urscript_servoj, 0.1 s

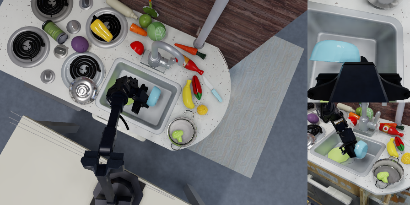R joints 21 31 14 -29 66 120, 306 51 65, -11 -51 -86, -98 -9 18, 6. Camera 243 -9 905, 10 4 -99, 43 -90 0
servoj([0.3743, 0.5376, 0.2452, -0.5024, 1.1484, 2.0935])
rq_move(229)

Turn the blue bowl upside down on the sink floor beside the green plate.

servoj([0.4638, 0.6920, 0.1728, -0.7374, 1.3711, 2.3641])
rq_move(255)
